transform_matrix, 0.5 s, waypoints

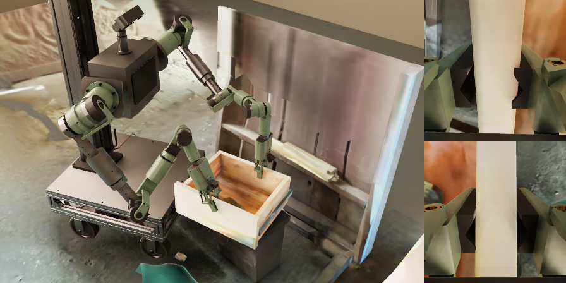R 424 -218 495, 44 -11 -89, -23 -97 0, 21. L 536 75 471, 0 0 -100, -23 -97 0, 20. Camera 858 -1476 1714, -28 78 -56, 94 34 0
right matrix: 0.867 -0.229 0.443 0.424 -0.203 -0.973 -0.105 -0.218 0.456 0.001 -0.890 0.495; gripper: 0.021
left matrix: 0.973 -0.229 0.004 0.536 -0.229 -0.973 -0.002 0.075 0.004 0.001 -1.000 0.471; gripper: 0.020

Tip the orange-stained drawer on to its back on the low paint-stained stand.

right matrix: 0.889 -0.024 0.457 0.469 -0.022 -1.000 -0.008 -0.208 0.457 -0.003 -0.889 0.515; gripper: 0.000
left matrix: 1.000 -0.023 0.006 0.517 -0.023 -1.000 0.003 0.101 0.006 -0.004 -1.000 0.491; gripper: 0.000
